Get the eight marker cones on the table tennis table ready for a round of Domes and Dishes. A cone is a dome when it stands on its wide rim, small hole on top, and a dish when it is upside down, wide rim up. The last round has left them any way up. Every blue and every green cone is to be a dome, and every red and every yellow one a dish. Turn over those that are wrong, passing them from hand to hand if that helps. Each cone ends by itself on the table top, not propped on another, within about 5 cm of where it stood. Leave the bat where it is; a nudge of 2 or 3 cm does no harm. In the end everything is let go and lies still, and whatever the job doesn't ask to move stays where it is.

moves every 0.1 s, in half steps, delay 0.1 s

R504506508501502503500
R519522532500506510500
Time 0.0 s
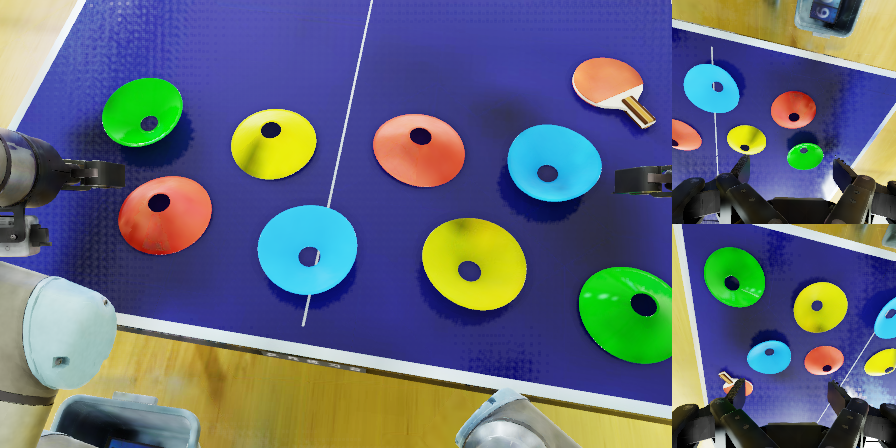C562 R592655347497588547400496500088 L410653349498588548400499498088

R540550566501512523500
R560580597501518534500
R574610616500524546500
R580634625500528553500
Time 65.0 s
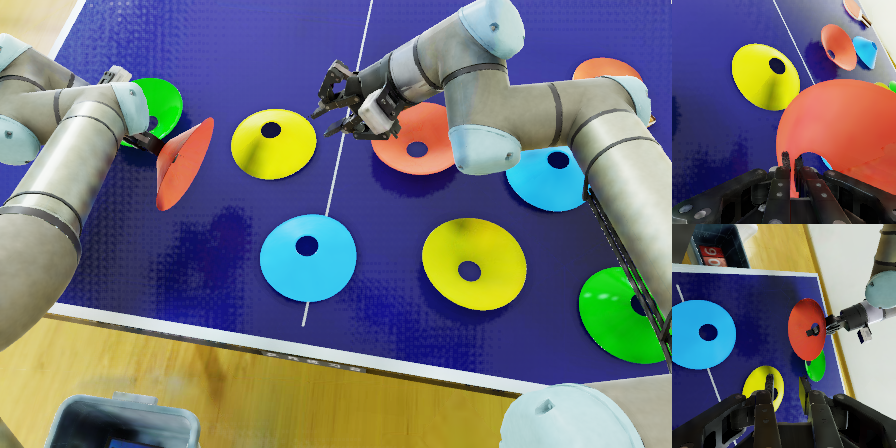C562 R480676391433572516437433540030 L413717402559581500567451443007

R256526527501500503500
R288526506
R357520497502502504500
R433510495
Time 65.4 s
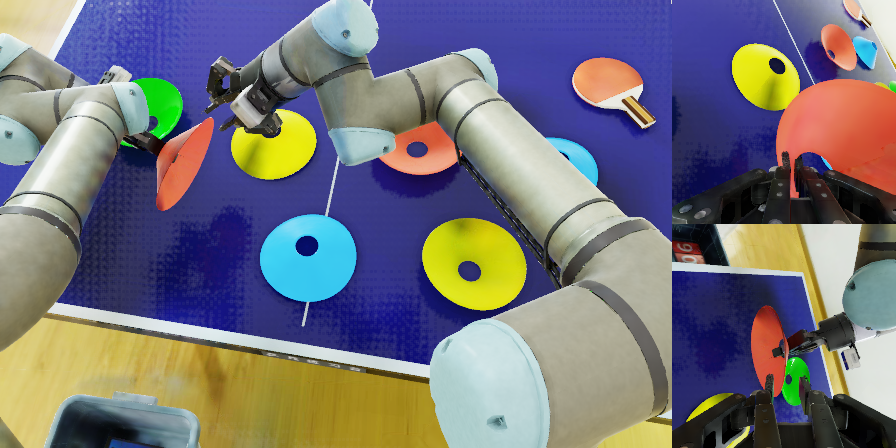C562 R443680396432572516438432540030 L413717402559581500567451443007

R484504499
hold
hold
hold
R497510501501500503511
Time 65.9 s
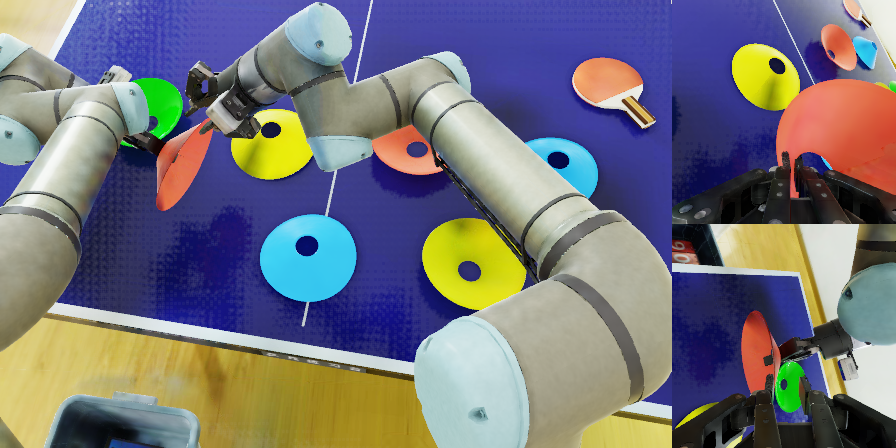C562 R434681395432571517439431540030 L413717402559581500567451443007

R493520500503498507511
R491530499505498511510
R493532500506498509500
R493532500506500509500
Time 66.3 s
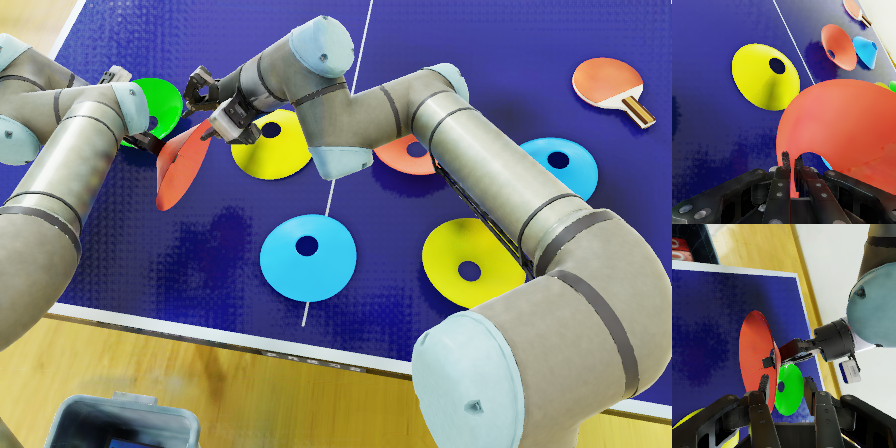C562 R433684395429568517441429538041 L413717402559581500567451443007

R493528500504500508500
R487524501
R481522504
R477522506
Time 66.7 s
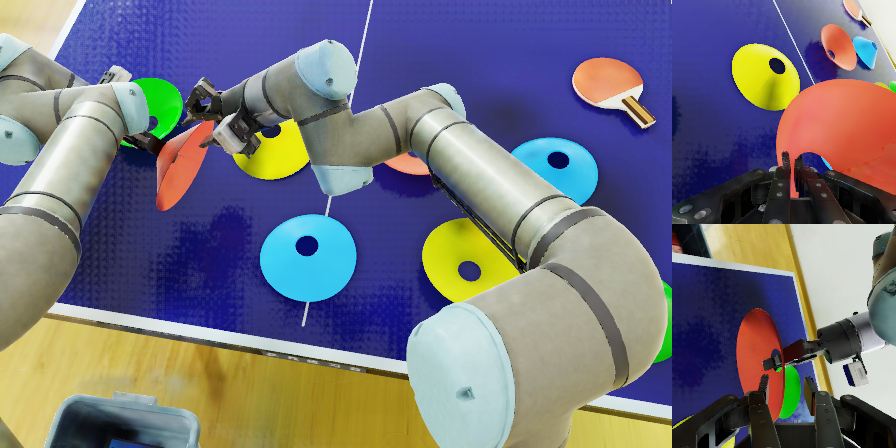C562 R431689395426564519445425536041 L413717402559581500567451443007

R478518504
R479518505500500500460
R479516505500500500460
R485514504500500500461
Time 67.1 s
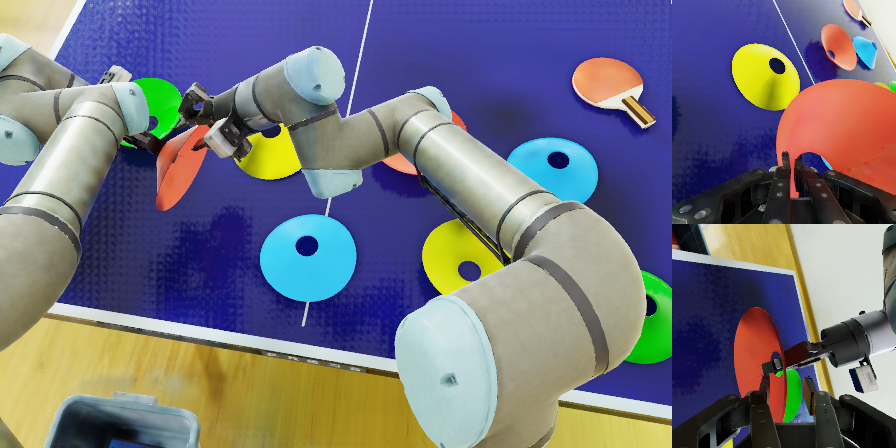C562 R427693396426564519444425536031 L413717402559581500567451443007

R491508503500500500477
R494504501500500500492
R496502502
L503498499496502492514
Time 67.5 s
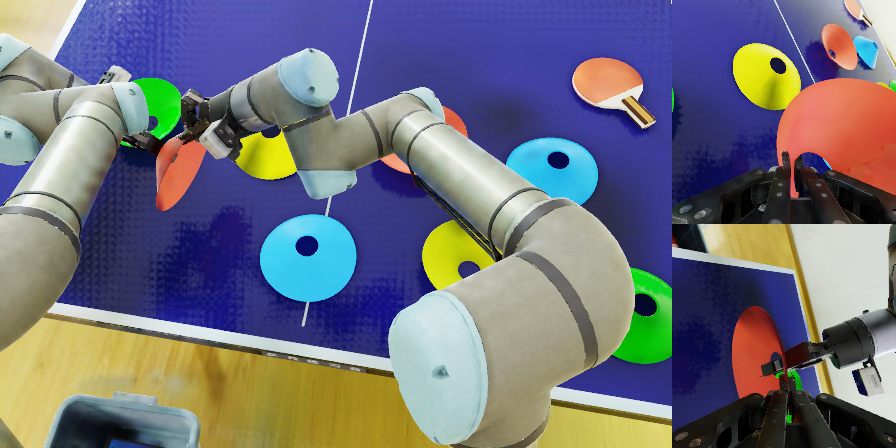C562 R425694397426564519444425536003 L413717402559581500567452444007

L503498499495504487512
L503496499490506479512
L500498500489508478500
L490490500490506486500
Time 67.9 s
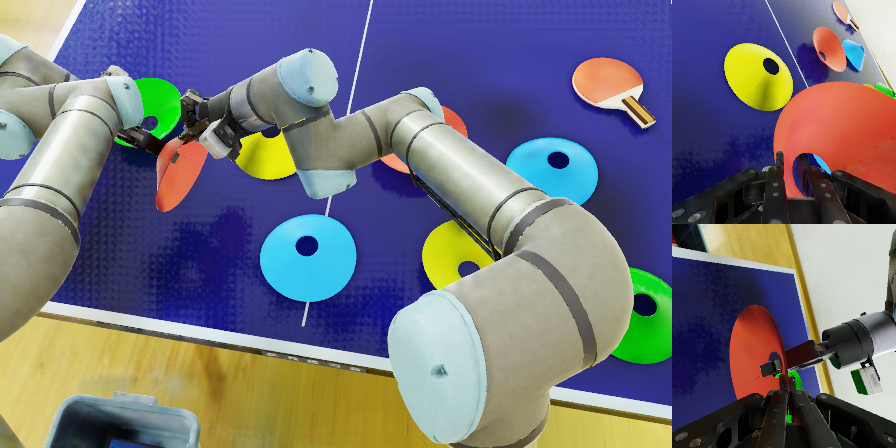C562 R425694397426564519444425536003 L413717402565576495561444444019

L483484503496502495500
L477480501
L476476503
L480476501
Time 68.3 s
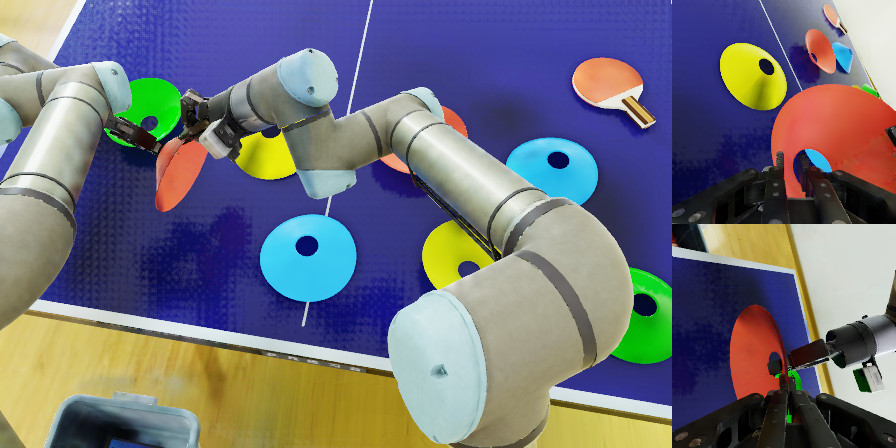C562 R425694397426564519444425536003 L411715402568573492558440445018

L483476500
R497506501486508503498 L484476502
R497512501471514507498 L482474502
R495520504458520508498 L482474502
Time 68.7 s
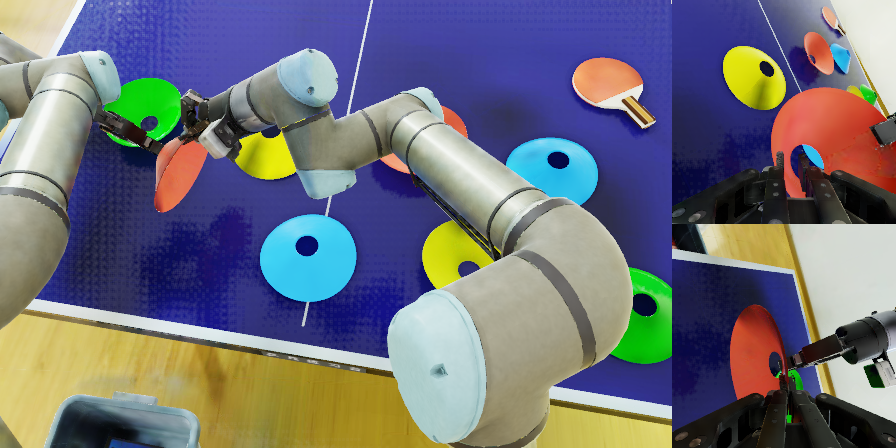C562 R425695397426564518446426541003 L408710403568573492558440445018

R495522507459520506498 L483476500
R494526508461520505498 L484476502
R495528507461520505498 L484476502501500498500
R495530507459522506498 L483476500
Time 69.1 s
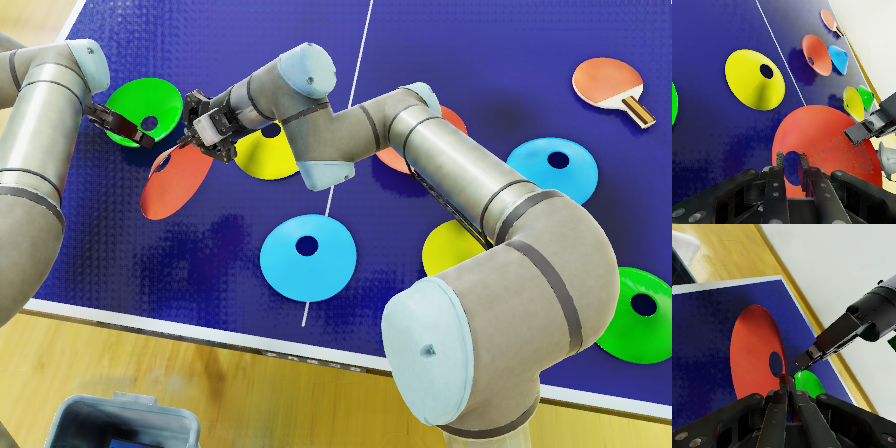C562 R424699397425565511455438564003 L405706403568573492557440445018

R493528507459522503498 L483476500
R494528508459522503498 L490486500
R494528508460520502498 L494494501
R495530507460520502498
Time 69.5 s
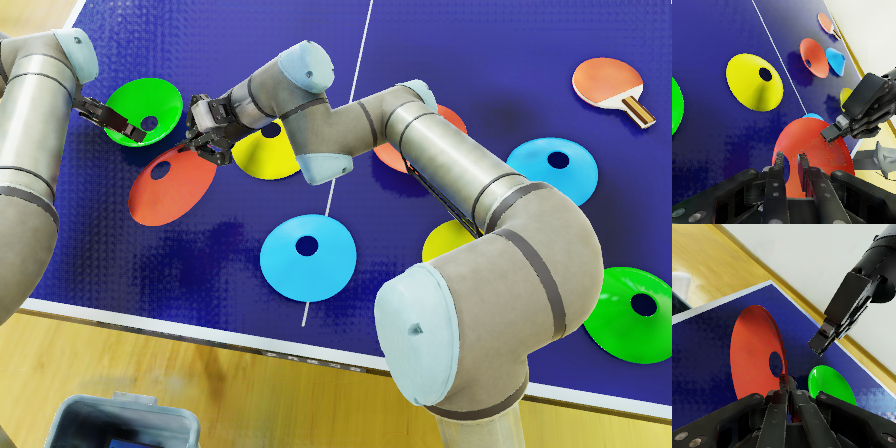C562 R422704398424565504467456583003 L403702403569572492557440444018

R493528507458520501498
R494528508458520501498
R494530508460522499498
R495530507460520499498
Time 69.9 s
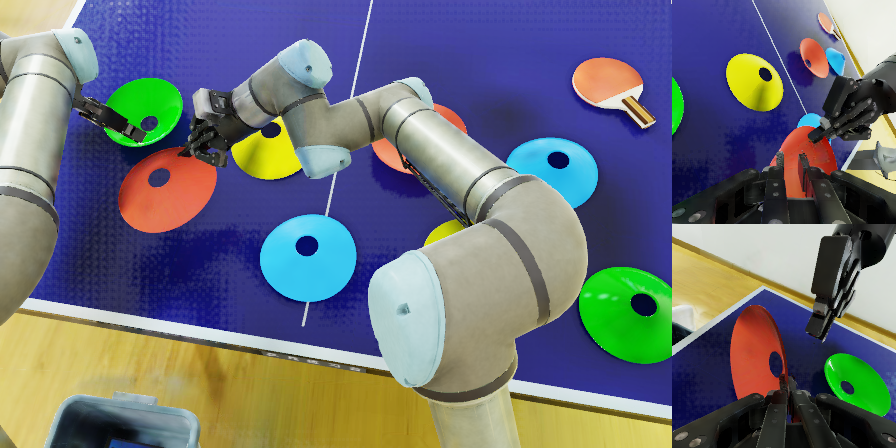C562 R421710399424565497478479595003 L403702403569572492557440444018

R495530507459520496498
R495528507459520496498
R495528507459522496498
R495528507459522496498
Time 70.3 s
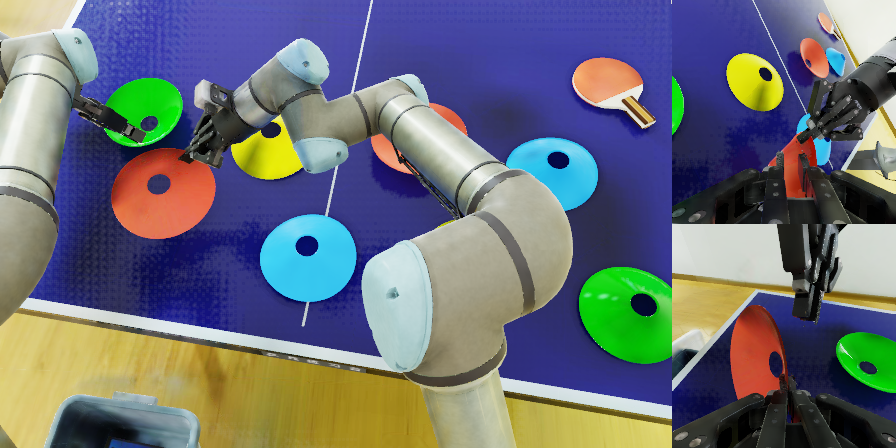C562 R420715400424565490490504599003 L403702403569572492557440444018

R495530507457520495498
R495530507458520493498
R495530507460520492498
R495528507460520492498
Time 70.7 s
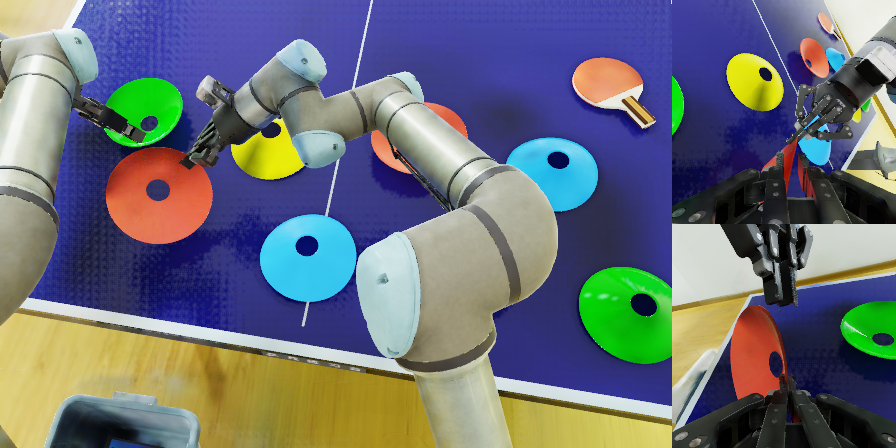C562 R419720401425564483504530595003 L403702403569572492557440444018

R495530507460520492498
R497530505460520492498
R498530506461520490498
R498528506462518489498
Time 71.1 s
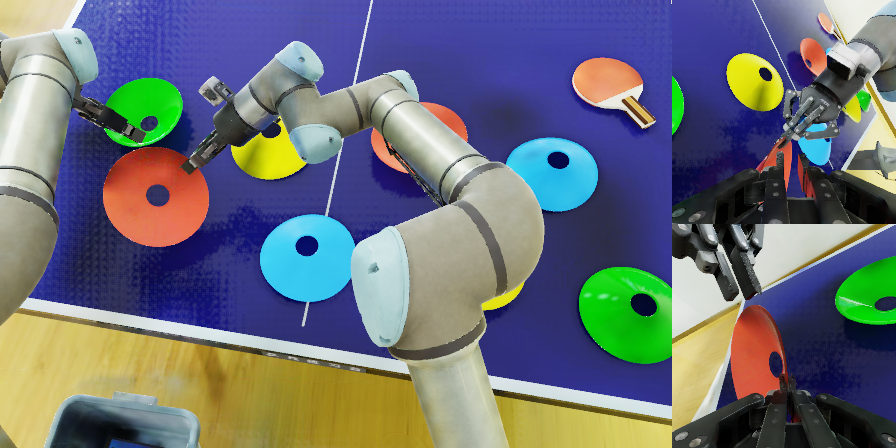C562 R418726401426562476517552584003 L403702403569572492557440444018

R497530508460520487498
R497530505460520487498
R497530505460520487498
R498530503460518487498
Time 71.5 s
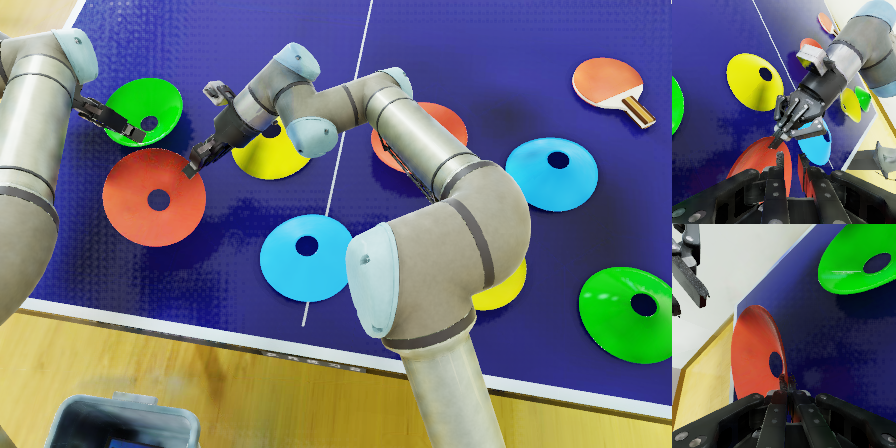C562 R417731402427561470531569565003 L403702403569572492557440444018

R498530506461518486498
R499530504460518485498
R499530504461518483498
R499530504469516486498
